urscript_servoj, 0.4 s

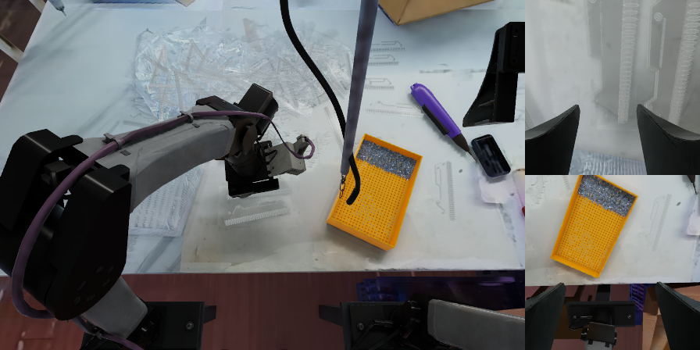R joints -12 84 111 -88 -6 -9, 267 -294 320, 48 1 -88, -1 -100 -1, 87. L joints -32 107 71 -46 11 50, 287 66 35, 1 -23 -97, -99 -12 2, 54. Camera 49 23 622, 40 0 -92, 0 -100 0
servoj([-0.2123, 1.4721, 1.9293, -1.5414, -0.1034, -0.1637]) # right
rq_move(0) # right
servoj([-0.5578, 1.8655, 1.2371, -0.8067, 0.1884, 0.8805]) # left
rq_move(96) # left

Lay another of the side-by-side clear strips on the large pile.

servoj([-0.5538, 1.8984, 1.1994, -0.7476, 0.1890, 0.8933]) # left
rq_move(95) # left
